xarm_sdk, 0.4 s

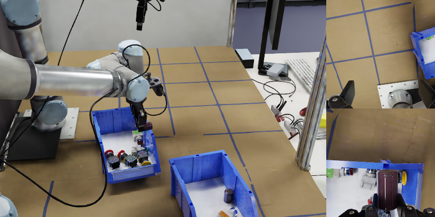R 397 57 187, 7 1 -100, 26 -96 1, 28. L 423 408 435, -11 4 -99, -15 -99 -2, 88. Camera 374 -1120 990, 8 85 -53, 100 -9 0
right.set_servo_cartesian([397.4, 56.6, 187.1, 179.3, -4.2, 15.4])
right.set_gripper_position(275)
left.set_servo_cartesian([422.6, 407.8, 435.4, -178.9, 6.4, -8.6])
left.set_gripper_position(850)

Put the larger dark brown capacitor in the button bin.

right.set_servo_cartesian([329.2, 97.0, 188.3, 180.2, -3.7, 4.7])
right.set_gripper_position(0)
left.set_servo_cartesian([422.8, 407.9, 435.4, -178.9, 6.4, -8.6])
